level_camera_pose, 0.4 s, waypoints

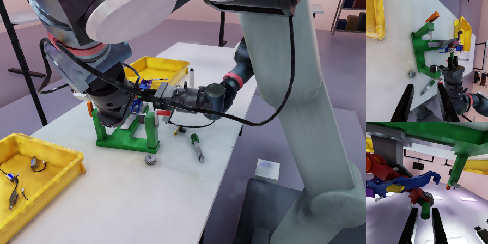R -139 383 772, -97 -2 22, -23 17 -96, 23. L -164 332 567, -2 79 62, 30 -58 75, 43. Camera 538, 0 54 84, 100 1 0
R465596443403498522477517404023 L459583392498579562530442575043

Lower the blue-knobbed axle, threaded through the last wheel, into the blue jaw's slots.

R474596447404504527473500404023
